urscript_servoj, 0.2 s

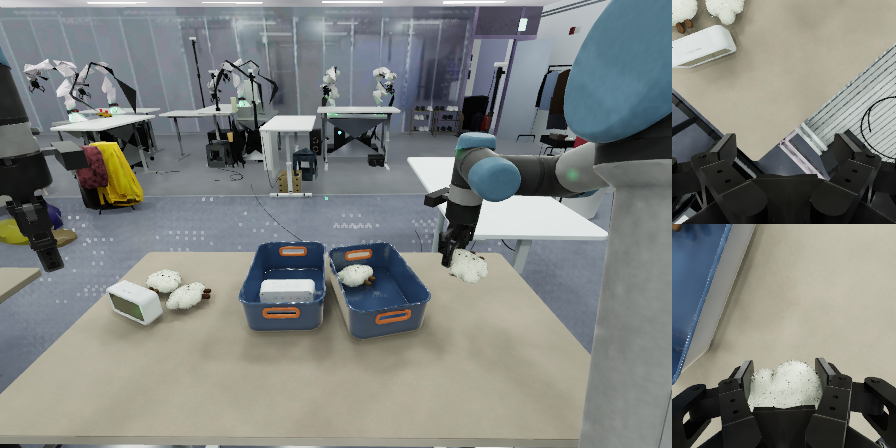R joints -186 -71 100 -119 -90 -46, 594 -335 135, 0 0 -100, 65 -76 0, 54. L joints -205 -116 116 -89 -89 19, 332 405 305, -1 2 -100, -69 -73 -1, 85. Camera -78 -36 558, 90 0 -44, 0 -100 0
servoj([-3.2457, -1.2344, 1.7425, -2.0809, -1.5687, -0.8080]) # right
rq_move(94) # right
servoj([-3.5751, -2.0202, 2.0170, -1.5513, -1.5594, 0.3243]) # left
rq_move(0) # left

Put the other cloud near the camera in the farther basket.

servoj([-3.2404, -1.2325, 1.7420, -2.0792, -1.5686, -0.8067]) # right
rq_move(164) # right
